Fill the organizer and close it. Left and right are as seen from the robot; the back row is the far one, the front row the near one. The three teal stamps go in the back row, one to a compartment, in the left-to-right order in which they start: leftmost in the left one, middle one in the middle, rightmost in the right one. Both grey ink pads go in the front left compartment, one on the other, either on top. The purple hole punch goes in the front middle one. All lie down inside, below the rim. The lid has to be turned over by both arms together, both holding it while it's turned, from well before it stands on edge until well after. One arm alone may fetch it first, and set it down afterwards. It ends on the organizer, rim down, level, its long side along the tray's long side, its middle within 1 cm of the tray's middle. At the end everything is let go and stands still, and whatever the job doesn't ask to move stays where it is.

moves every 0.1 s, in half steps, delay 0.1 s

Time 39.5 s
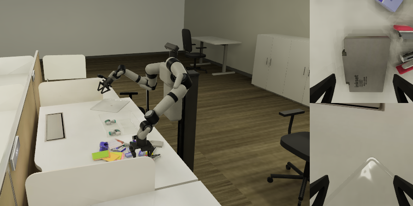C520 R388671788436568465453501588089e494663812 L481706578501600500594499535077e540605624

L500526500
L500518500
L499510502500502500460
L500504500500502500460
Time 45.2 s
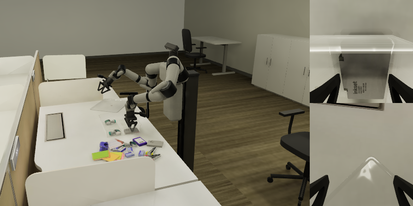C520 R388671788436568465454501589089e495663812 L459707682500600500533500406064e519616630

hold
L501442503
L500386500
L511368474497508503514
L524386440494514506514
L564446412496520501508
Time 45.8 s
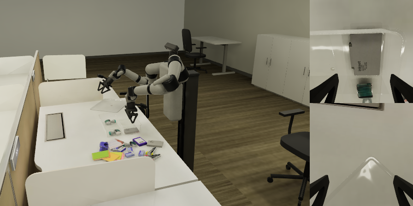C520 R388671788436568465454501589089e495663812 L461689681500600501529501404073e524606629

L584488397497526501500
L592510385497528501500
L600512387499528497500
L598510391499528497500
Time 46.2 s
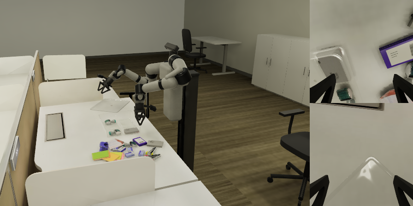C520 R388671788436568465454501589089e495663812 L478687662499600500510501400077e541596627

L594506392498528499500
L598508393499526497500
L602510392497526497500
L564504432497514497500
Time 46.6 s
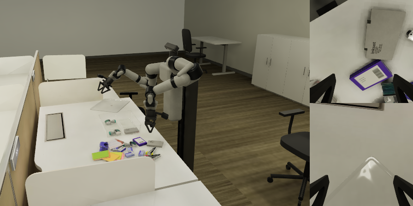C520 R388671788436568465454501589089e495663812 L496690642499600501488501401077e556590629

L524498478
L497496503
L497494501
L498494499
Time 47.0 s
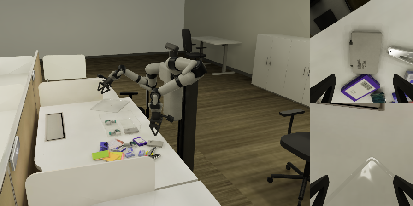C520 R388671788436568465453501588089e494663812 L502690636500600500485500401077e560587631

L499494497
L499496496
L499496497
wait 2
L488534498500504500500
L478568497500508500500
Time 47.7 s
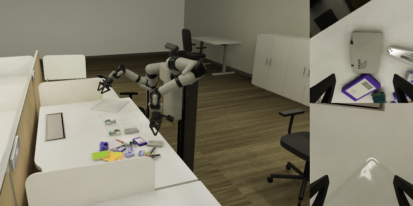C520 R388671788436568465453501588089e494663812 L501691636500600500484500401077e559588630

L481586500500506500500
L489580503
L496558501
L500542500
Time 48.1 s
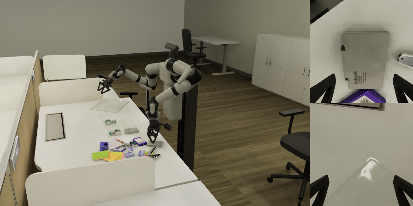C520 R388671788436568465453501588089e494663812 L498705636500600500481500402077e553597627

L498526499
L499518497
L499510497500502500460
L499504497499502502460
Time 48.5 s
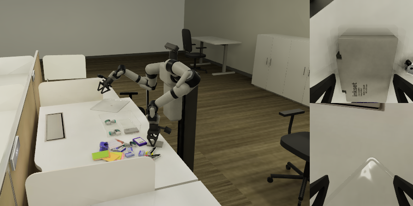C520 R388671788436568465453501588089e494663812 L498710636500600500481500402070e551600626

L501502498500500500460
L500502500500500500460
L500502500500500500460
L500502500502500501460
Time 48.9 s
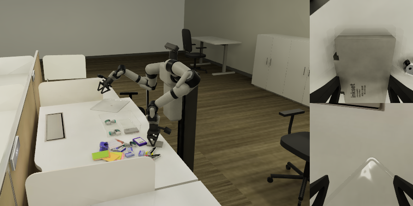C520 R388671788436568465453501588089e494663812 L498710635500600499481499402060e552600626

L500446500
L500390500
L479364514497492501490
L456374526495486503490
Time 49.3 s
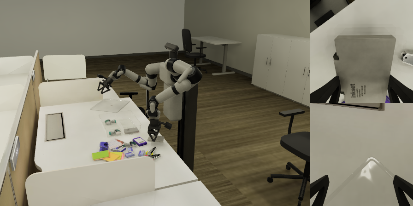C520 R388671788436568465453501588089e494663812 L499699637501600501482502402060e553595627

L430430565497480501490
L411476591497474501490
L404502605499472502490
L404504605501470503490
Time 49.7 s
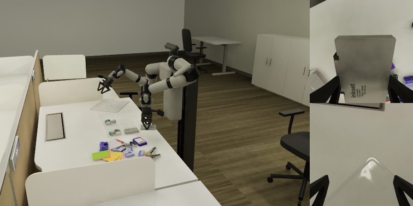C520 R388671787436568465453501588089e494663812 L485687651501600500500500400060e548594627

L402502600499470502490
L403504603499470502490
L408504609500472500490
L410504607500472500490
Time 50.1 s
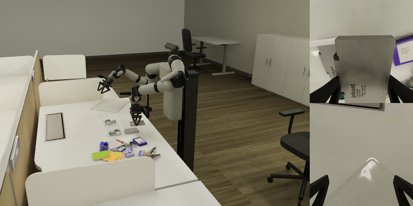C520 R388671787436568465453501588089e494663812 L466689671500600499524499403060e531602627

L447500567502484501490
L483496526
hold
L499498496
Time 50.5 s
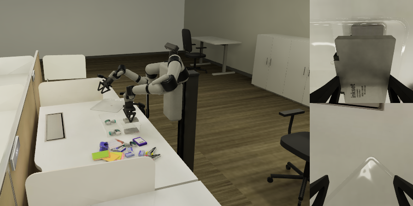C520 R388671788435568465454501589089e495663812 L457690683500600500533500406060e520608630

hold
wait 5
L502522501
L502548501
L503564503
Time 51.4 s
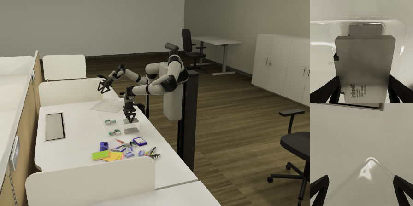C520 R388671788435568465454501589089e495663812 L457692681500600500533500406060e520609630

L506566508
L502552507
L500540506
L500524506
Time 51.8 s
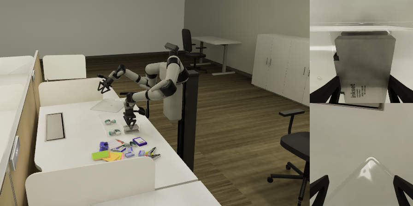C520 R388671788435568465454501589089e495663812 L457703681501600500533500406060e518615630

L500514506
L501508504499500502514
L499504504
L501502504
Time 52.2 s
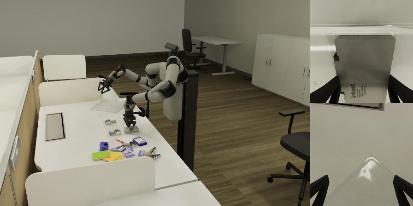C520 R388671788435568465454501589089e495663812 L457706681500600500534499406063e518617630

L501502504500500500496
L503502505
L503500505
hold
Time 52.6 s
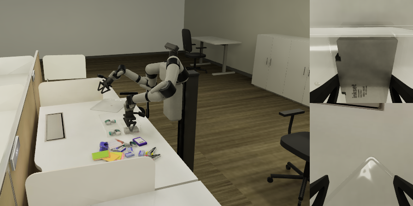C520 R388671788435568465454501589089e495663812 L457706682500600499534499406064e518617630

hold
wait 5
L500450500
L500402500
L496378480497504501492
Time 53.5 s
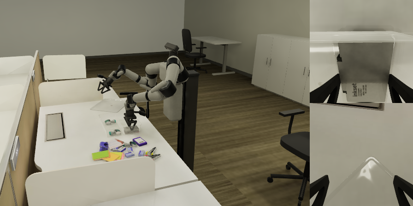C520 R388671788435568465454501589089e495663812 L458702684501600501533500406064e519615630

L492384453497506503492
L506438416497510501500
L514482387497514501500
L519510370498514499500
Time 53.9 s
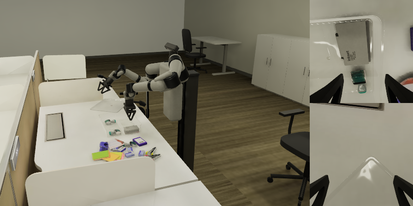C520 R388671788435568465454501589089e495663812 L458684674499600501526501403056e525603628

L523514371499516497500
L521510377499516497500
L521512378499516497500
L525514378501516498500
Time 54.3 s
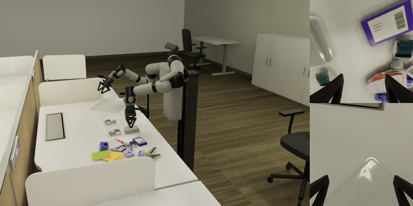C520 R388671788436568465454501589089e495663812 L461686649499600500513500401056e531603626

L527516378501516498500
L524514426499508496500
L520512477500500494500
L510504503
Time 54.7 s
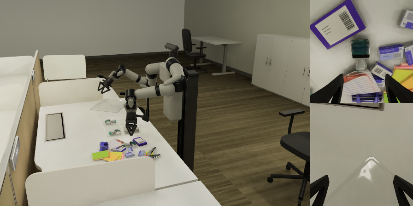C520 R388671788436568465453501589089e495663812 L464689630499600499506499400056e534607624

hold
L503496499
L503496497
L503496499
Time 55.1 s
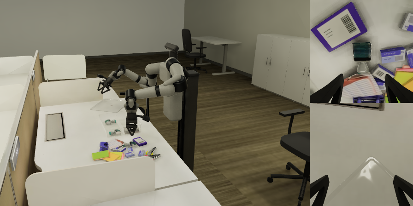C520 R388671788436568465453501588089e495663812 L464689630500600499505499400056e534607624

hold
hold
L499534502500498500500
L501570504500494500500
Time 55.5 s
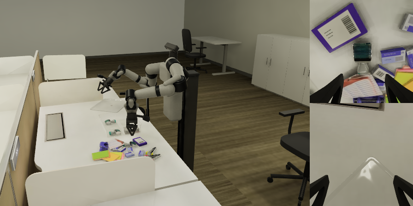C520 R388671788436568465453501588089e495663812 L465689630500600499505499400056e534608624

L501588509
L504584508
L501560504
L498542506
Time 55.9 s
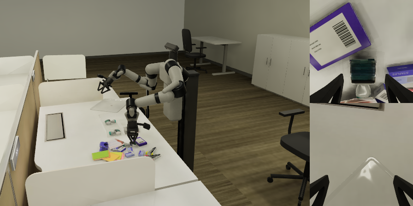C520 R388671788436568465453501588089e495663812 L466705631501600499507499400056e533616624

L494522500
L492514499
L492504499501498503460
L496504501501498503460
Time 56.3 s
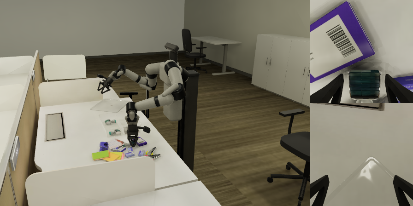C520 R388671788436568465453501588089e495663812 L466709631501600499507499400049e532619624

L496500501501500503460
L496500499499500502465
L496500499500498500465
L498500499500498500465
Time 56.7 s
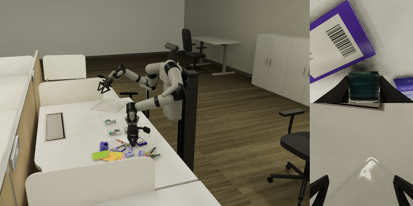C520 R388671788436568465453501588089e495663812 L465709631501600500507500400036e532619624

L505498497
L515496494
L517474493
L517452493
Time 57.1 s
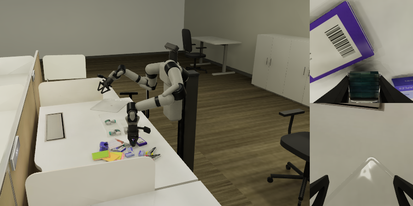C520 R388671788436568465453501588089e495663812 L466709631500600499508499400036e533618624

L507408498
L497372497
L469384530497496503490
L450416564497492503490
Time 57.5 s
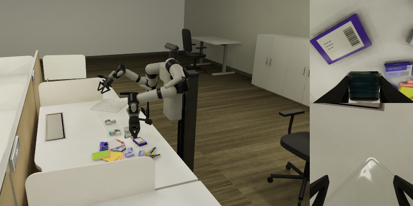C520 R388671788436568465453501588089e495663812 L468692632501600500509500400036e535608624

L434462600499492502490
L425488608499490502490
L423498614501490503490
L427500615501490503490
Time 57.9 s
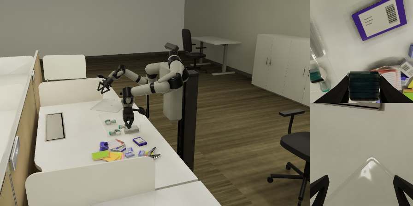C520 R388671788436568465453501588089e494663812 L456686650501600500517499402036e526604627

L427500615499490502490
L428502615500490500490
L428502617500490500490
L430504616500490500490
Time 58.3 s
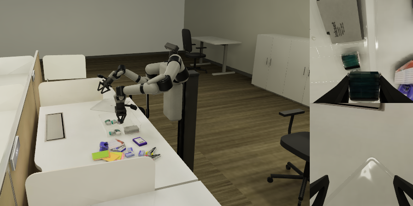C520 R388671788436568465453501588089e494663812 L442687672500600500526500403036e512609634

L432502619500490500490
L434504619502488501490
L462502576
L490500530
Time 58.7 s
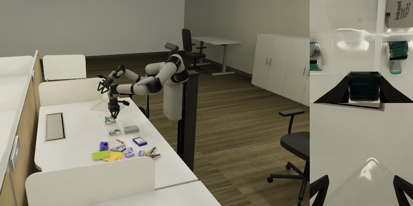C520 R388671788436568465453501588089e494663812 L429689694500600499533499406036e498614643

L499498496
L498498493
L499496496
L499496496
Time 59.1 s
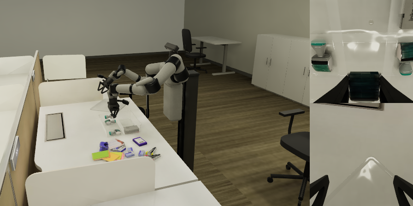C520 R388671788435568465454501589089e495663812 L428689696500600500533500406036e496616645

L499496497
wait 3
L504528501
L510556503
L509580505
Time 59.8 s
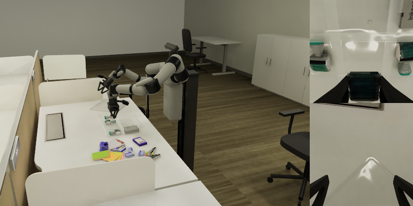C520 R388671788435568465454501589089e495663812 L428691695499600499534500406036e496617645

L510586509
L505566510
L505548510
L503528509
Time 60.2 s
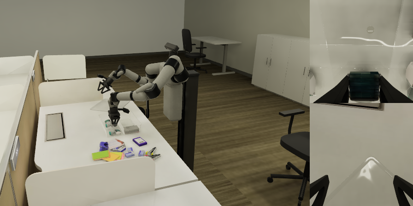C520 R388671788435568465454501589089e495663812 L429705695500600500535500406036e496624647

L504516508
L502506507500504500514
L504504506501504498512
L504504506501504498511
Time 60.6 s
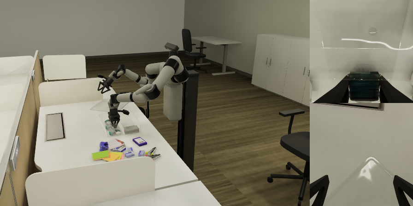C520 R388671788435568465454501589089e495663812 L428708695500600499535499406040e495626648

L504502506
L504502506
L504500508
L504500506
L503502503
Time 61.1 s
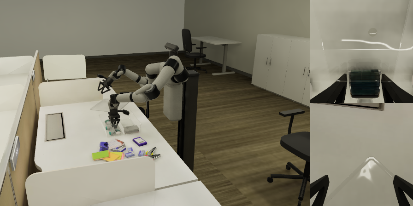C520 R388671788435568465454501589089e495663812 L428708695500600499534499406046e495626648

hold
hold
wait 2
L500442500
L499386502
